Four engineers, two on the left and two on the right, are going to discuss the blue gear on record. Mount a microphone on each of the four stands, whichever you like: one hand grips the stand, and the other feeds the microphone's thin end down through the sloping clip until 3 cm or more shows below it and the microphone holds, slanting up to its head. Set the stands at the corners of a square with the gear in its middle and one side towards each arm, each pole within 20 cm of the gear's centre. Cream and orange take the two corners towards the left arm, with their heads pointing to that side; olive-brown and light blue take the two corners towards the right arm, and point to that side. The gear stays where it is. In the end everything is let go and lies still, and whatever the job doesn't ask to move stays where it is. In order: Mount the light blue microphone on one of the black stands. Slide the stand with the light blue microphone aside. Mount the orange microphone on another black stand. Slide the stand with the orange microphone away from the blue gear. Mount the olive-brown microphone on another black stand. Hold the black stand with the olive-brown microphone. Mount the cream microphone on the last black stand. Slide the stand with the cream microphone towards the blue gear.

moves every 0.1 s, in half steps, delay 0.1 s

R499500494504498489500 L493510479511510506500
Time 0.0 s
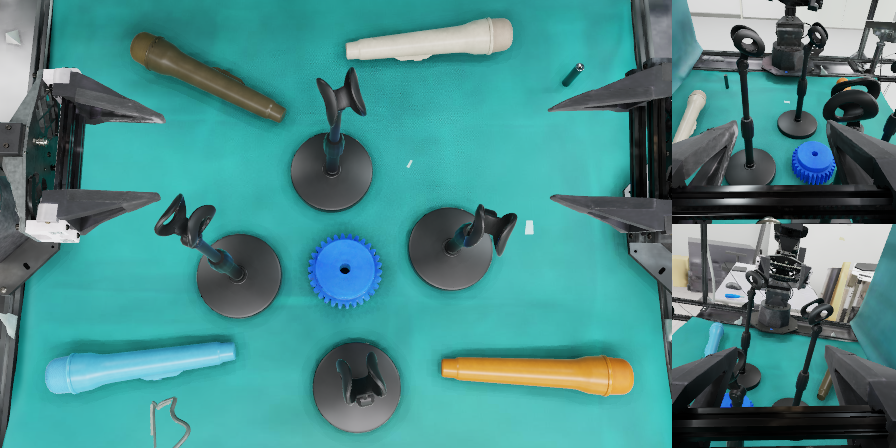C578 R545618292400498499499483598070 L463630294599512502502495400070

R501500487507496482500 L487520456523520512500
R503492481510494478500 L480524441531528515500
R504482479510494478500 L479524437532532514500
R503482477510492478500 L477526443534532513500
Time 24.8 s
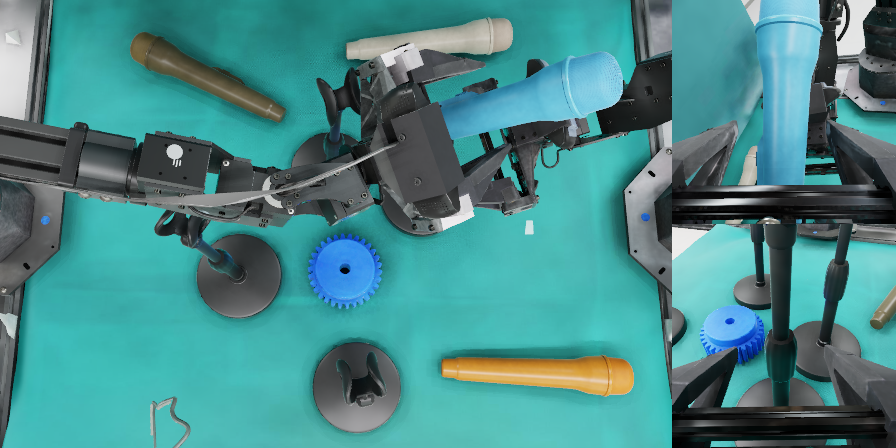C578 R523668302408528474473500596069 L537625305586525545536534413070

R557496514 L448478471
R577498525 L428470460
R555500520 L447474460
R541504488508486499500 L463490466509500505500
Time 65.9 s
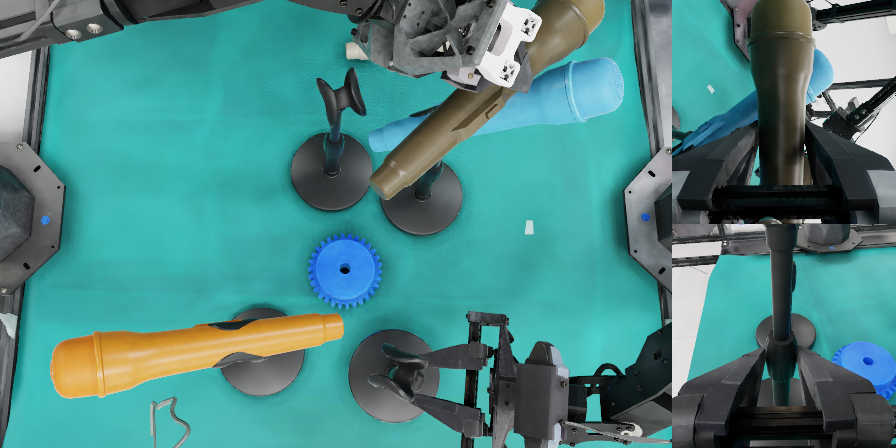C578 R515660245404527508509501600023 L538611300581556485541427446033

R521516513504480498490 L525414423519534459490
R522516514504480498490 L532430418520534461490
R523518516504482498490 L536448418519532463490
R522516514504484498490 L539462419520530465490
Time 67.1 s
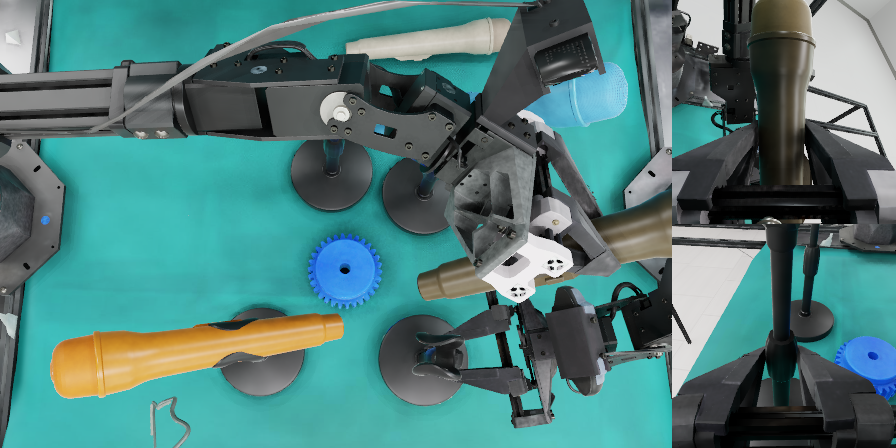C578 R524663249405527482481501598023 L553607265585532458482443420033

R505526507 L520470436513516470490
R503530507 L519470439511516471490
R501530508 L512470444508512474490
R501532508505502496490 L509470457505508478490
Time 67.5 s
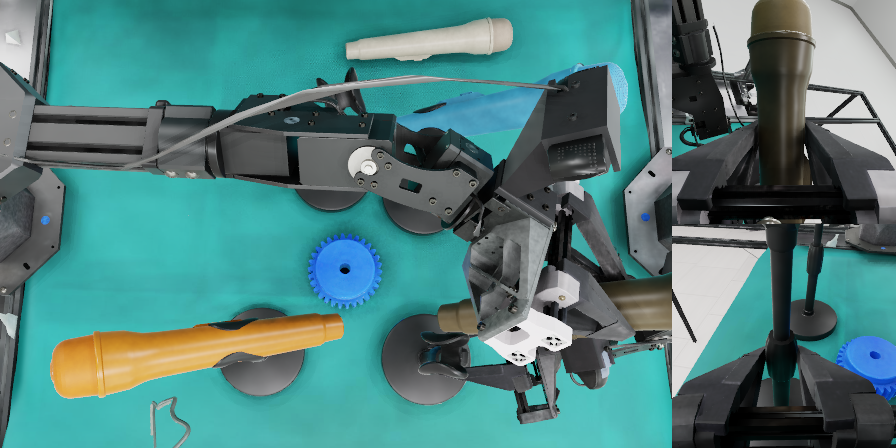C578 R524663248406526480479501598023 L556609255584527452468453418033

R500530511 L507466462504508481490
R500528511 L503466463503506483490
R499526512503504497490 L501464469503506483490
R499526513503506497490 L501462469502506484490
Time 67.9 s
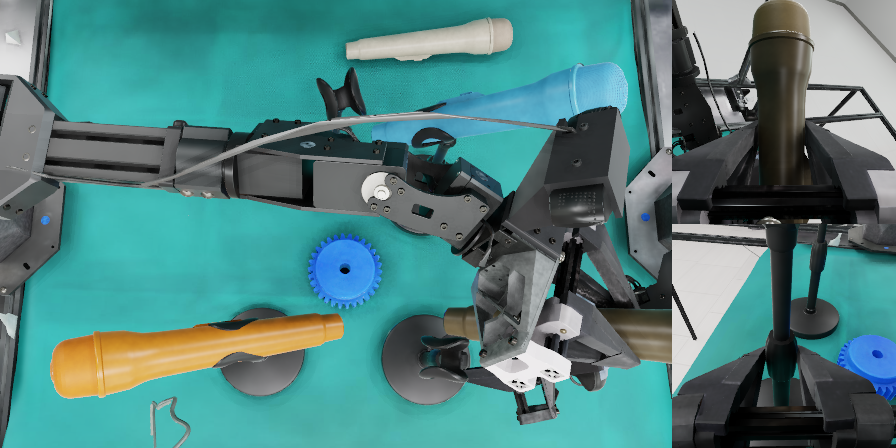C578 R524664248406526479478500598023 L558611251583525450463458417033

R499526513502506495490 L500462470502504484490
R501526513500506496490 L501462473500504485490
R500526511502504495490 L500462470500504485490
R500520509 L499460474501504487490
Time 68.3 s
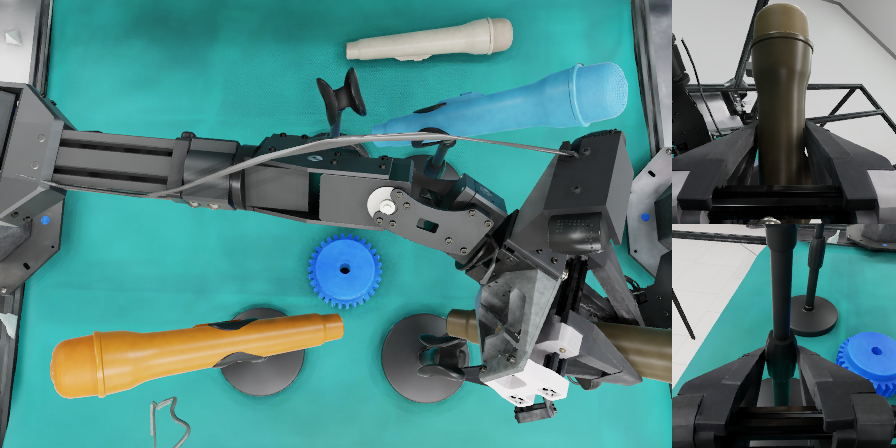C578 R524666248406527480479500598023 L558612249583524449460460417033

R501514506 L497458484499502487490
R500506504 L499456492499500487490
L498456501500498489490
L498454501500498489490
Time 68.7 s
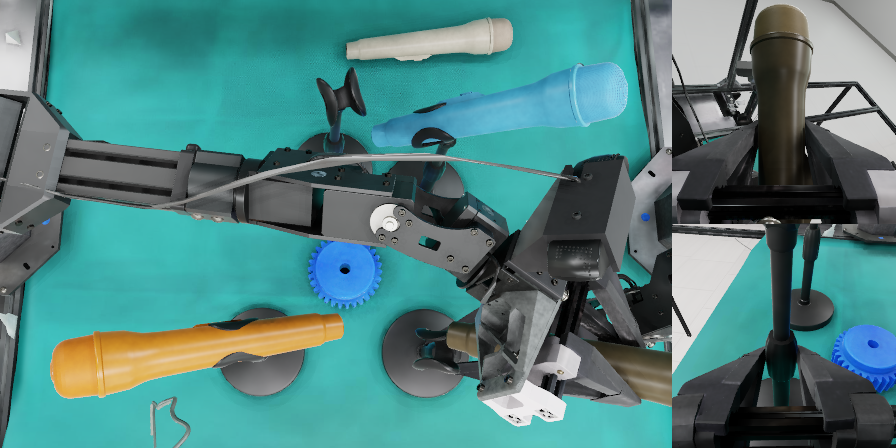C578 R524668250406528481481500598023 L558612245582523447458461418033

L499456503498498490490
L498462501499500492490
L498470501498500495490
L497478499
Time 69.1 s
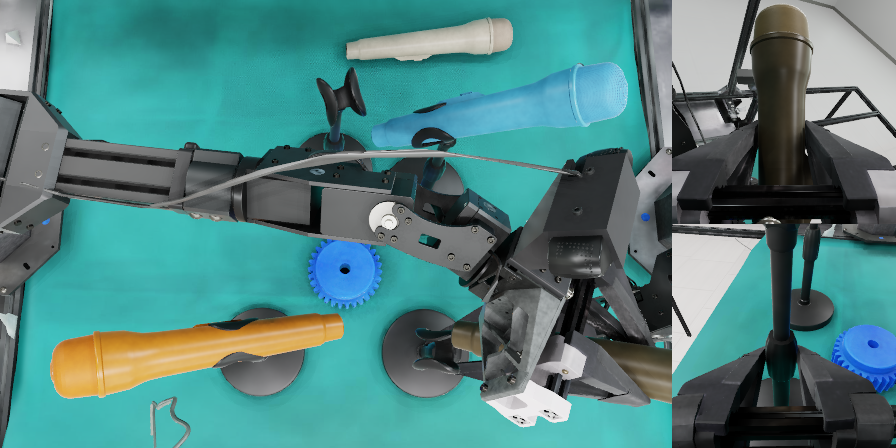C578 R524668250406528481481500598023 L559608246583520447457462418033

L496488502
L496492502
L498492501
L497492499
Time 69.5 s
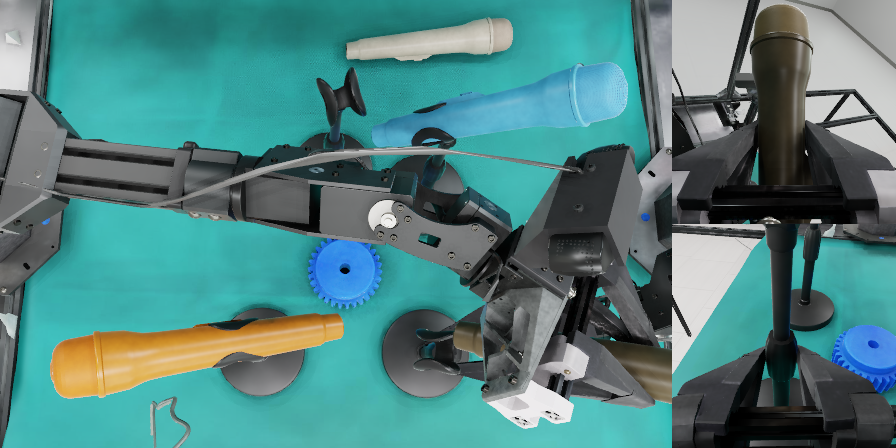C578 R524668250406528481480500598023 L559608246583520447457462418033

L498494501
L498494501
L498494501
L497492499
L497494499
L498494501
L498496501
L498496501
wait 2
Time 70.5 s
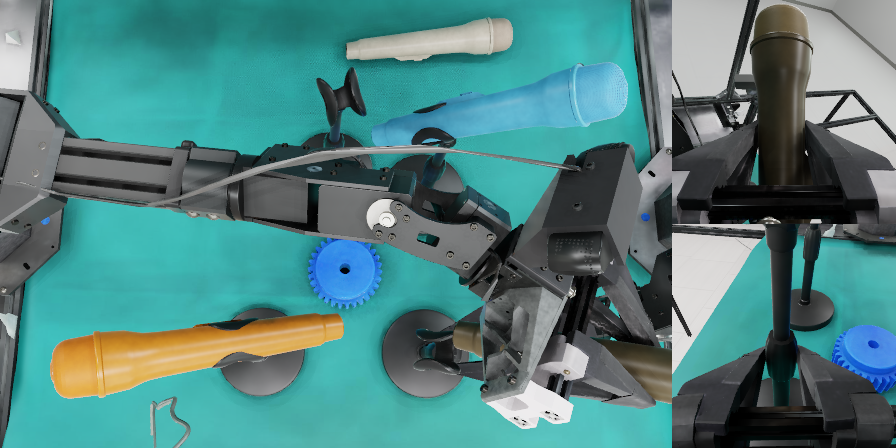C578 R524668250406528481480500598023 L558607246583519447457462418033

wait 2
L501498502490502493490
L499498503481502487490
L499504503474504485490
L502506510470502487490
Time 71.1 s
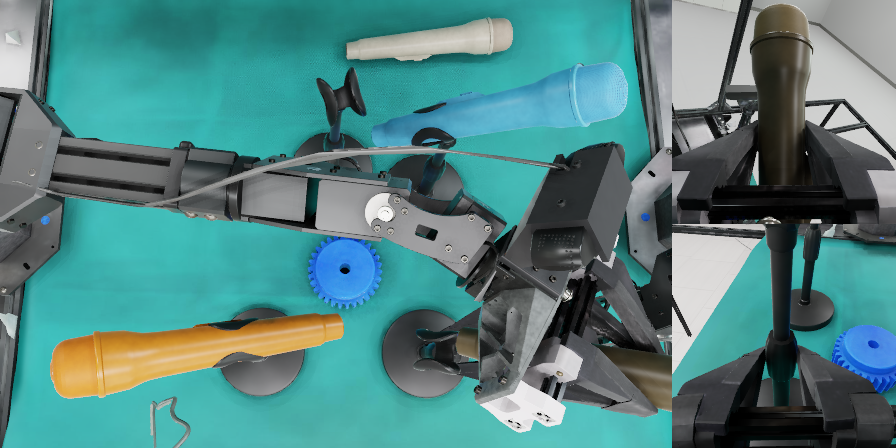C578 R524668250406528481480500598023 L558605244582508444451460423033

L503506512470502487490
L503506516468502488490
L505510515478502495490
L506516513487500501490
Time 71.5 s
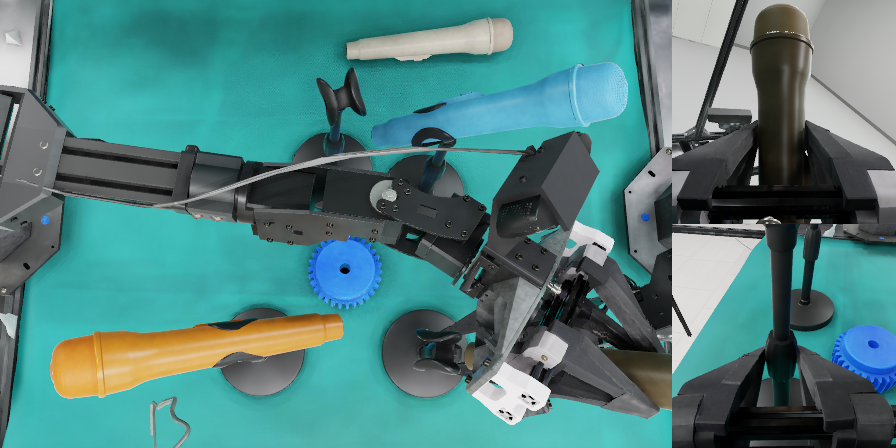C578 R524668250406528481480500598023 L557602244581491442445453430033

L505520511
L505526507
L505522507
L505524507
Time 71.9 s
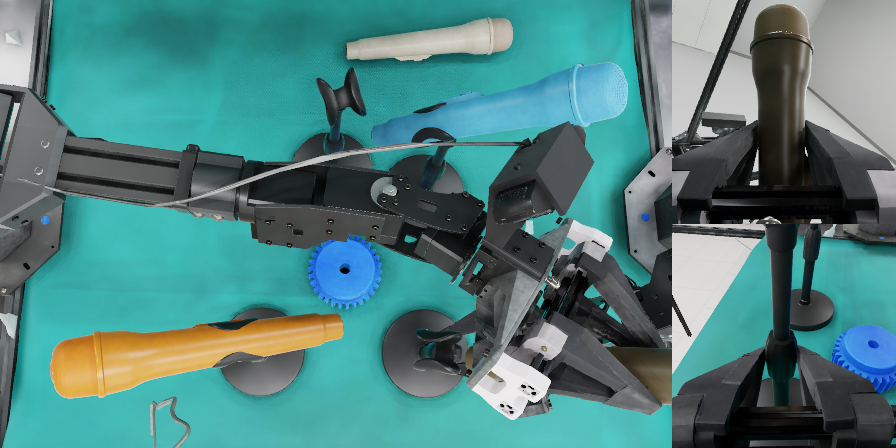C578 R524668250406528481480500598023 L558602245581490443446452432033

L505518507
L504516505
L503514501
L503514503
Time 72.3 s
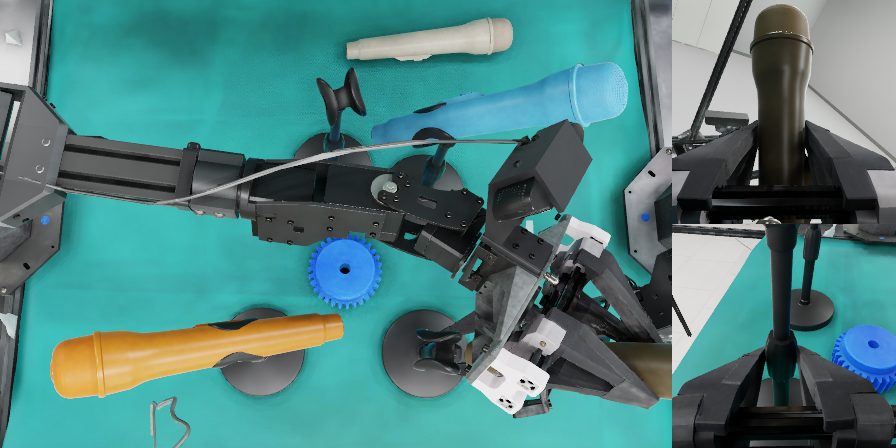C578 R524668250406528481480500598023 L558603246582490443446452431033

L504510500
L503506501
L503508501
L504506498
L504506498
L502506499
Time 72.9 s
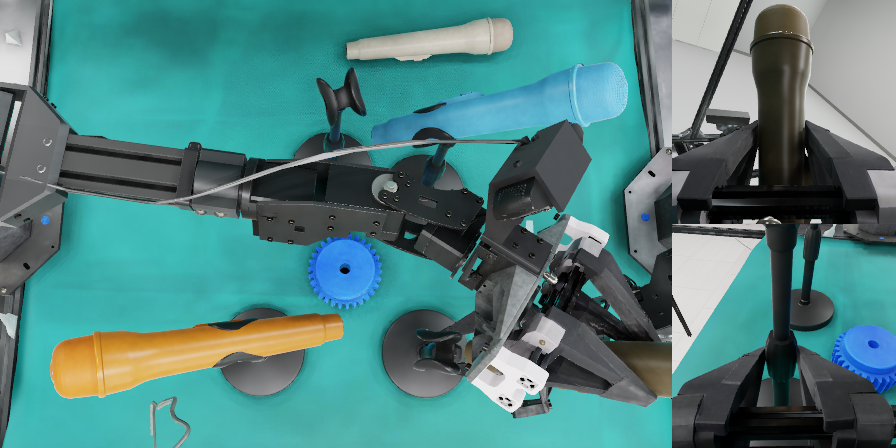C578 R524668250406528481480500598023 L558604246582491443446451431033

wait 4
L495508498501502502490
L488516499502502504490
L477524502
L467522504
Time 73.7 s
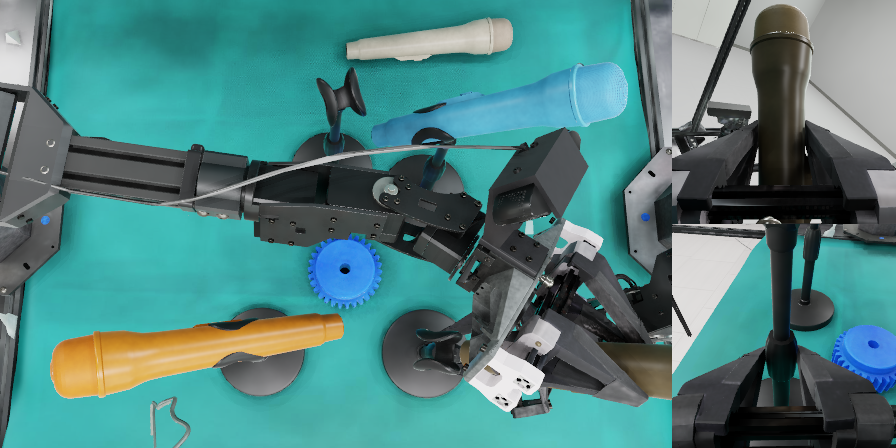C578 R524668250406528481480500598023 L558611245581494442447451431033

L456512504
L451502504
R504504498 L448526501
R505504496 L448544497
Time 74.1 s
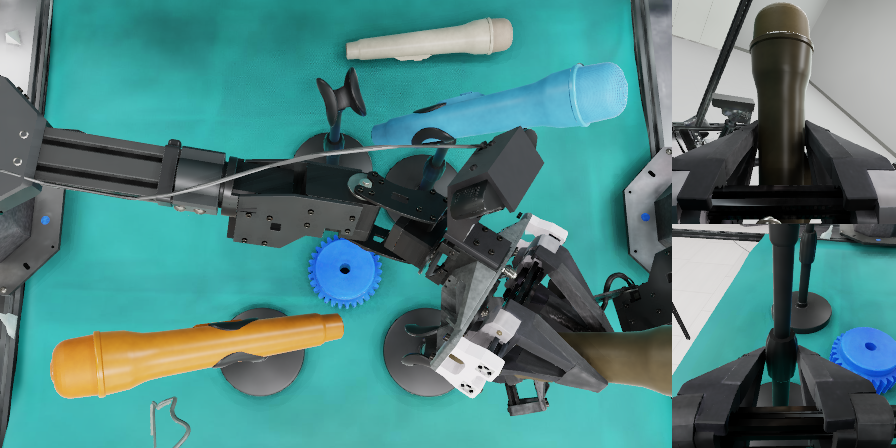C578 R523667251405527482482501598023 L552610248582490444447452431033

R508506492 L453558488502504505490
R511508491 L468566481504504509490
R512510488 L474576481505504511490
R514512487504496498490 L476584480508504512490
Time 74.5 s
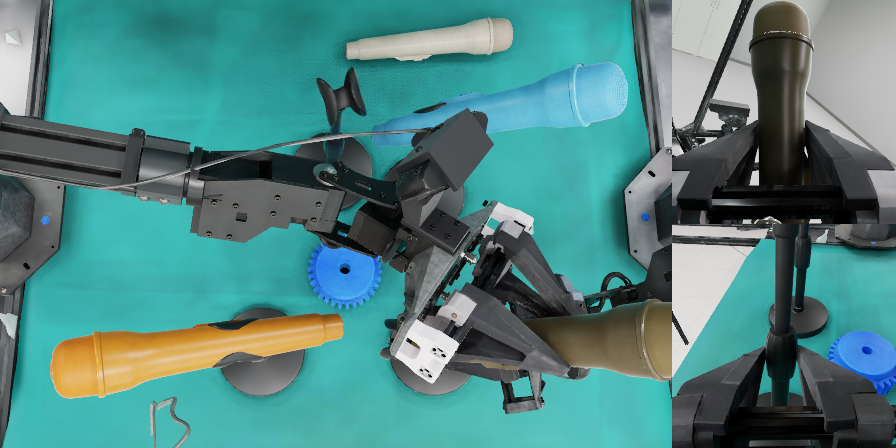C578 R522666251405526483483501599023 L546609250582485445445452432033

R515512489503496497490 L475586478508504512490
R517514488503494497490 L480592478508504514490
R516512486503494497490 L483574481507504510490
R510510489503496497490 L486544493502502505490
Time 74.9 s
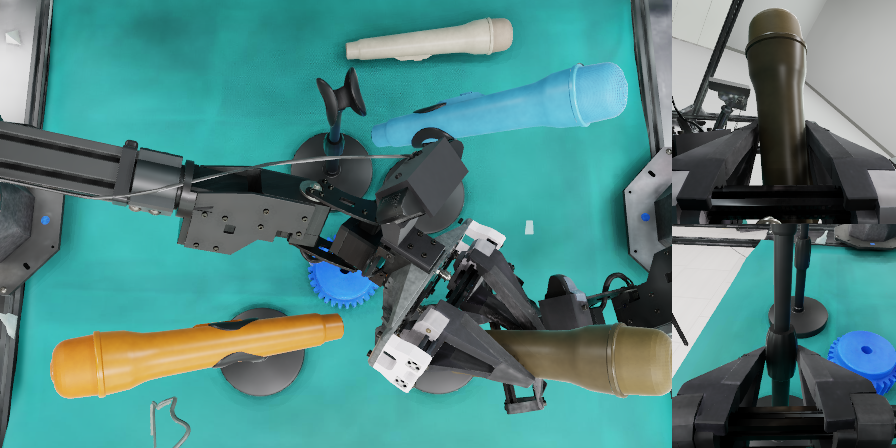C578 R522666251405526484483501599023 L542617248582489443446452431033

R510512489503494497490 L486544498503502507490
R510510489503494497490 L484544498503502507490
R510510489505494496490 L486542498503502507490
R510510489505494496490 L489540496503502507490
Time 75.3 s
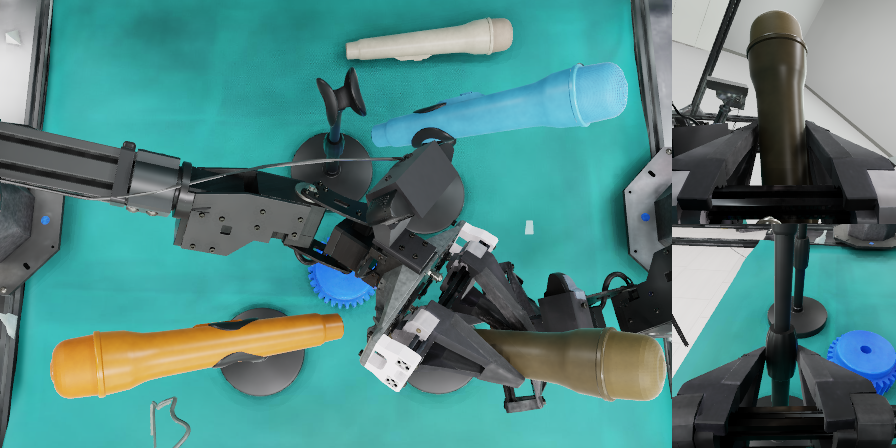C578 R522666252405526484484502599023 L541618248581488443445452432033

R511512486505494496490 L492540497504502509490
R511510486504494498490 L493540494504502509490
R511510486504494498490 L494538496506500508490
R511510486504494498490 L494538496504500509490
R511512486503494497490 L494536496504502509490
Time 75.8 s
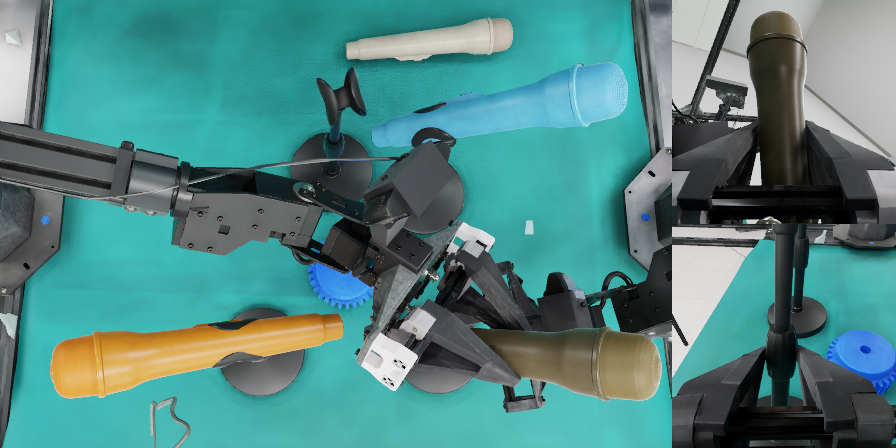C578 R522666252405526484484502599023 L540618248581488443445452432033

R511512486505494496490 L494536496503502507490
R511510486504494498490 L494536496505502507490
R511510486504494498490 L494536496503500507490
R511510486503494497490 L497536497504500509490
R511512486503494497490 L496534495503502507490
R511510486505494496490 L497534497503502507490
